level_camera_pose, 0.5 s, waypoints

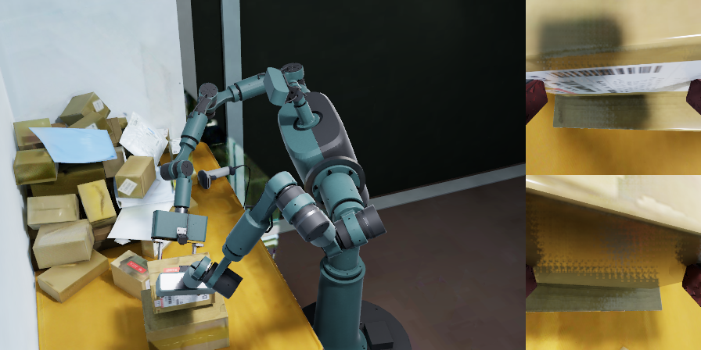R -245 1132 1210, -6 67 -74, -91 -35 -23, 86. L -217 1127 1095, -29 81 51, 95 19 25, 86. Base. Head 0 72. Camera 1350, 0 56 83, 100 0 0
R439783553494567426409465477086 L446782524471581551595519525086 B500500500 E500500

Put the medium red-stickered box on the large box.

R439786551494567426409466477086 L446785522471581551595518525086
